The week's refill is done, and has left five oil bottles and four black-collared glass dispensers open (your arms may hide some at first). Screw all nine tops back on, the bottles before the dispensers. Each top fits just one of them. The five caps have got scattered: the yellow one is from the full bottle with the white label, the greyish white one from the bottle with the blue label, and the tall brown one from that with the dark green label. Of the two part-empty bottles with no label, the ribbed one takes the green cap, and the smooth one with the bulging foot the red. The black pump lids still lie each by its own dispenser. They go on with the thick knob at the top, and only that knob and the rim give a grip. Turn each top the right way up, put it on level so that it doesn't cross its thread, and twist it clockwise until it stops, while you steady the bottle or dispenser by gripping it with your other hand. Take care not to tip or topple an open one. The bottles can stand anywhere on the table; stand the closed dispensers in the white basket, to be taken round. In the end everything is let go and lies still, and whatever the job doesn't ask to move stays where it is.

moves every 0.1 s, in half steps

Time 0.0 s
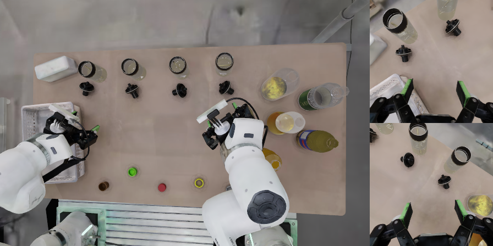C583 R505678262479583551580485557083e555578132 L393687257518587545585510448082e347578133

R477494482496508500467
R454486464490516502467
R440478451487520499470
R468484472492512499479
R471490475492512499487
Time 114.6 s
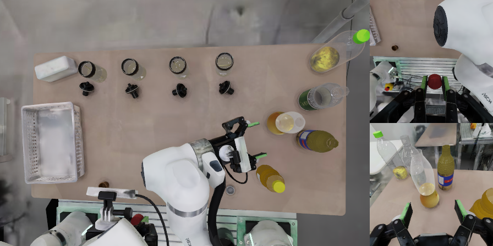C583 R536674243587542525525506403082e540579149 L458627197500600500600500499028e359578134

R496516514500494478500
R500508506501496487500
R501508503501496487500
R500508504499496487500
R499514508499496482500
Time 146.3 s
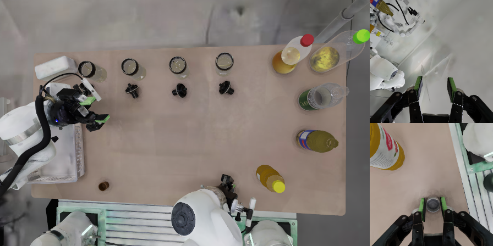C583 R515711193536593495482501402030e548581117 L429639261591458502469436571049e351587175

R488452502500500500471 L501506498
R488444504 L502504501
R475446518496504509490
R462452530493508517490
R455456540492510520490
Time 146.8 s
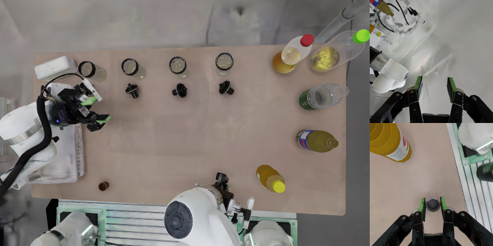C583 R509699197530595493480499402030e550582113 L429640261591458502469437571049e351587175

R474472526494506510490
R471474523495506511490
R462470528496508514490
R452458543494510519490
R471472529493506512490
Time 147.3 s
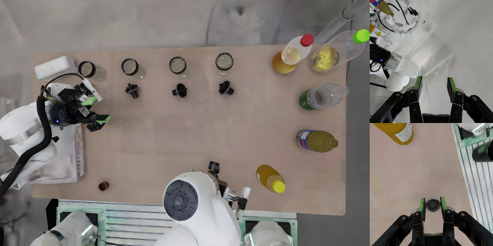C583 R499689206515598486473491404030e549580121 L429640261591458502469436571049e351587175

R470474526493506512490
R462468530494506515490
R450456542494508519490
R471474529495506513490
R470476524495506513490
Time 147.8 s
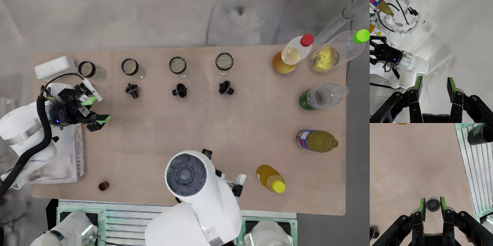C583 R490682214501598482469483407030e548578129 L429640261591458502469437571049e351587175

R462468528494508515490
R452456543492510518490
R471474529493504512490
R468476526495504513490
R460466529496508516490
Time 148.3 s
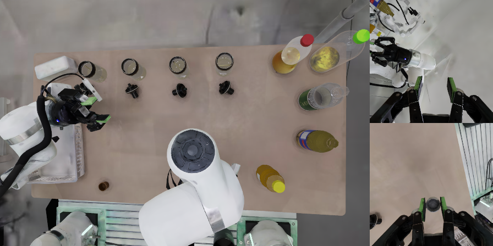C583 R481674222486597478466474410030e547578136 L429640261591458502469437571049e351587175

R450454542494510519490
R471472529495506511490
R470474526495506513490
R462466530494508515490
R452456543492508520490
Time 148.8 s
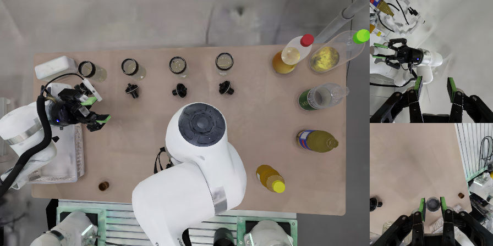C583 R472665229473593476463467413030e546578143 L429640261591458502469437571049e351587175

R469474528495504513490
R468474526495506513490
R462466528496508516490
R450454542494510519490
R471474529495506513490
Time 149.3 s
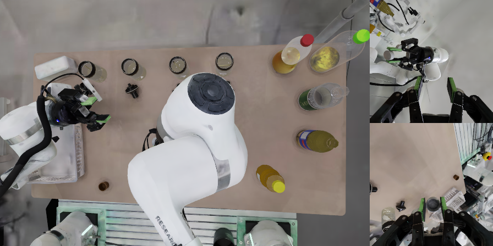C583 R462656239457586474463457418030e545579152 L429640261591458502469437571049e351587175

R468474526495504513490
R461464531494506515490
R451454545494510519490
R469472528495506513490
R470474524495506513490
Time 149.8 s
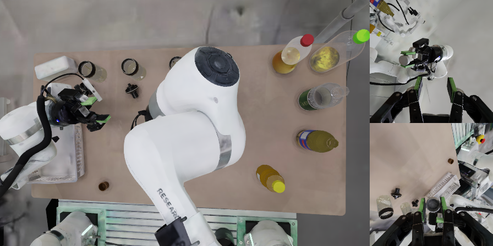C583 R453648247445579473464449422030e544581160 L429640261591458502469437571049e351587175

R462464530496506516490
R453458541494508519490
R469474528495506513490
R474478522495504511490
R474476520496504509490
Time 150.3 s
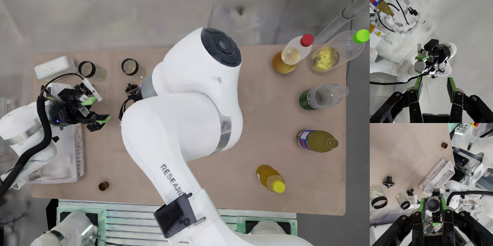C583 R445642254435571474466442426030e543583165 L429640261591458502469437571049e351587175

R474476522496504509490
R480484516497504507490
R485486511497504507490
R485488509498502506490
R487490510498502504490
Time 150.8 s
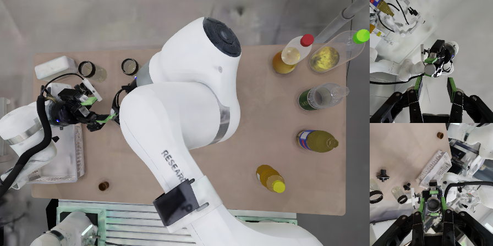C583 R441637258429566474468438429030e542584169 L429640261591458502469437571049e351587175

R487490510498502504490
R488488508500502504490
R488488508500502506490
R491492505
R496498500
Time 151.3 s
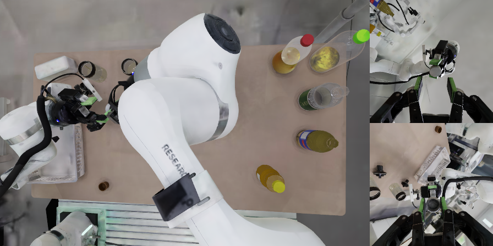C583 R439635260427564475469436429030e542585170 L429640261591458502469437571049e351587175

hold
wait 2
L524486499502502501500
L548472500502504501500
L553470503
L535482504
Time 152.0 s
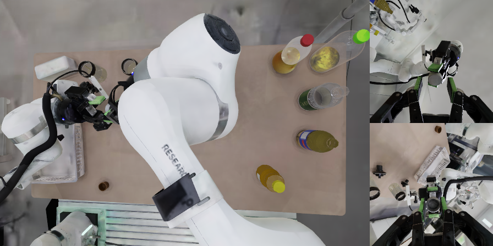C583 R438635260427563475469436429030e542585170 L437635261591458499471436571049e353586174

L514492502
L513494501
L511494500
L504498502
L499498502500498500460
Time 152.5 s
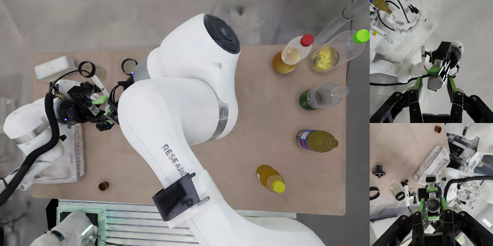C583 R438635260427563475469436429030e542585170 L439635261591458499471436571048e353586174

L499500502500500500460
L500500500500500500460
L500500500500500500462
L500500500500500500470
L500500500500500500470
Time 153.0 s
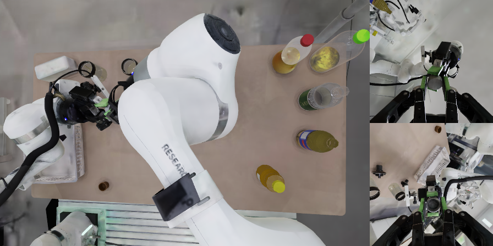C583 R438635260427563475469436429030e542585170 L439635261591458499471436571030e353586174

L500500500500500500470
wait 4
R500500500500500500519
R500500500500500500519
R500500500500500500519
R499500502500500500512
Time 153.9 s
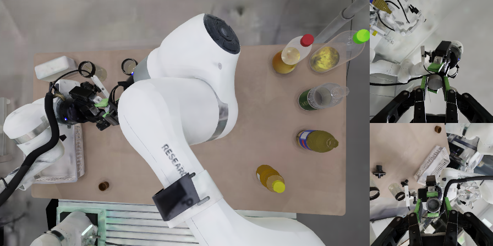C583 R438635260427563475469436429046e542585170 L439635261591458499471436571030e353586174

hold
hold
hold
hold
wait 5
R530494502499496491535
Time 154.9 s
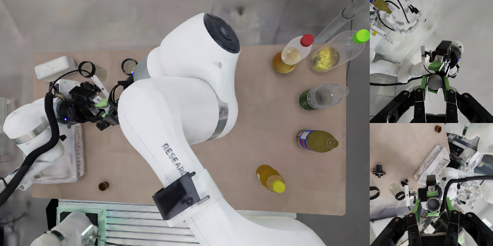C583 R438635260427563475469436429048e542585170 L439635261591458499471436571030e353586174

R561488504498494484535
R562484506498494484532
R555506499497492481524
R552532489498488473516
R546528493499490476508
